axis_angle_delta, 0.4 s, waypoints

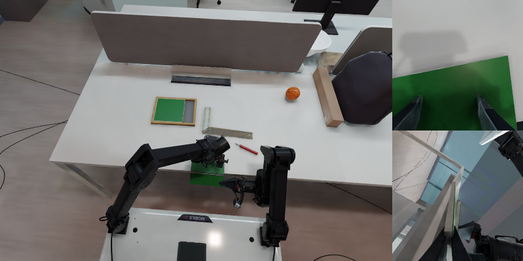R 211 -117 -16, 7 100 -7, -52 10 85, 9. L 308 -48 23, 32 -6 -94, -17 -99 1, 66. Camera -101 -7 934, 53 3 -85, 7 -100 1

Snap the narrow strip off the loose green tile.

right position: -0.2 0.0 0.2; rotation: 0.45 -0.41 0.79 0.9; gripper: 0.0
left position: 0.0 0.2 -0.3; rotation: 0.70 0.69 0.17 0.8; gripper: 6.6
